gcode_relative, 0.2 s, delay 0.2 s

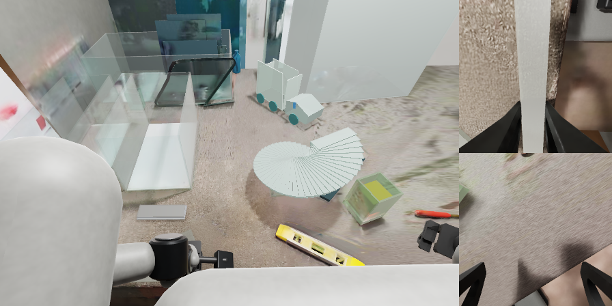R 270 -439 98, 35 -23 -91, -54 -84 0, 89. L 250 168 14, 0 1 -100, -100 -1 0, 21. Base. Camera 65 58 650, 70 1 -71, -1 -100 -2

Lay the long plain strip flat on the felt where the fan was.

T2 G91 G1 X0.9 Y0.4 Z0.6 A0.0 B-0.2 C-0.1 S6.2
